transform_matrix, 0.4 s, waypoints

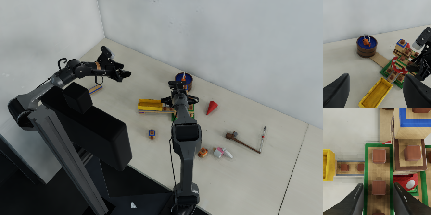R 391 -35 138, 44 24 -86, 48 -88 0, 31. L 280 181 348, 78 -37 -50, -39 -92 8, 57. Camera -346 -411 1176, 51 33 -79, 53 -85 -1
right matrix: 0.757 0.479 0.444 0.391 0.414 -0.878 0.241 -0.035 0.505 0.001 -0.863 0.138; gripper: 0.031
left matrix: 0.490 -0.389 0.780 0.280 -0.136 -0.918 -0.372 0.181 0.861 0.077 -0.503 0.348; gripper: 0.057

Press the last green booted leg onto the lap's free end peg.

right matrix: 0.785 0.477 0.396 0.385 0.428 -0.879 0.210 -0.040 0.448 0.005 -0.894 0.116; gripper: 0.000
left matrix: 0.492 -0.389 0.779 0.280 -0.136 -0.918 -0.373 0.181 0.860 0.077 -0.505 0.348; gripper: 0.058
